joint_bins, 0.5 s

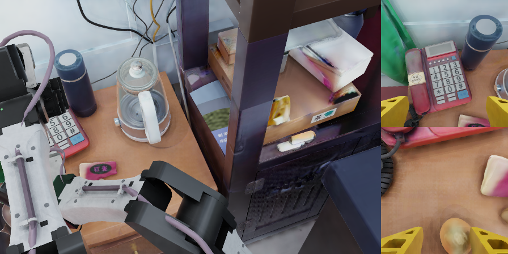R joints 50 122 85 -28 25 43, 366 180 46, 56 3 -82, 2 -100 -2, 40. L joints 3 97 91 -37 4 3, 478 164 258, 73 -2 -68, -3 -100 0, 69. Camera -98 55 916, 52 -19 -83, -34 -94 0

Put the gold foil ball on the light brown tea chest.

128 129 129 127 128 127 82 128 128 128 128 128 128 189
